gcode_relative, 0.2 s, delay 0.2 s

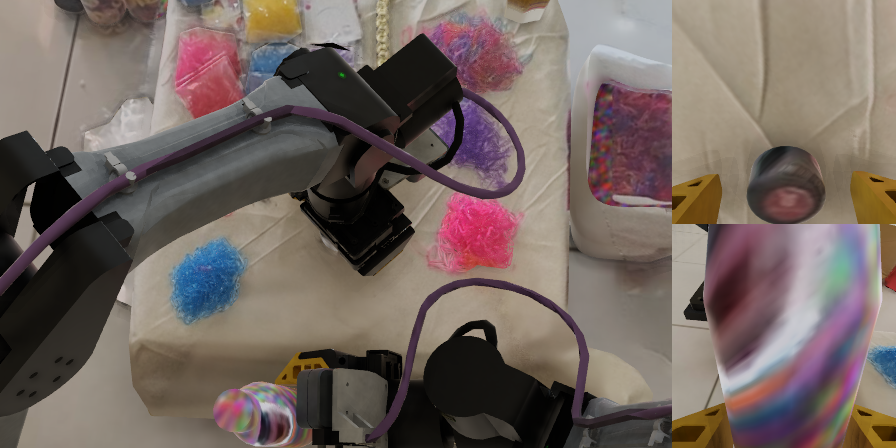R 90 57 288, -2 95 -32, 100 5 8, 47. L 273 22 249, 1 -3 -100, -72 -70 1, 64. Camera 1 3 1080, 31 3 -95, 6 -100 -1

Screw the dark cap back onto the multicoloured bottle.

T1 G91 G1 X0.0 Y0.0 Z0.0 A0.0 B0.0 C0.0 S3.5
T2 G91 G1 X0.1 Y0.1 Z-1.1 A0.0 B0.3 C0.0 S63.4
